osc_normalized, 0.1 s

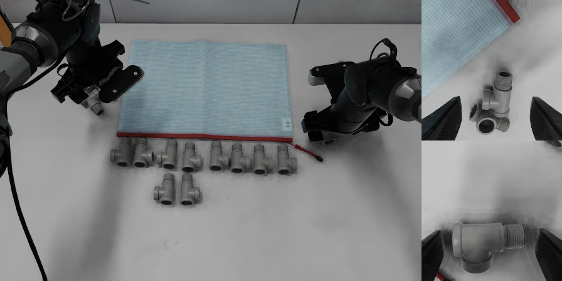R 416 -230 19, 16 -1 -99, 19 -98 4, 76. L 463 216 73, 9 11 -99, -76 65 0, 58. Camera 38 -5 703, 46 1 -89, 2 -100 0

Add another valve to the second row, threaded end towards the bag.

[0.002, 0.001, -0.002, 0.005, -0.008, 0.004, -0.54, 0.000, 0.000, 0.000, 0.000, 0.000, 0.000, -0.19]
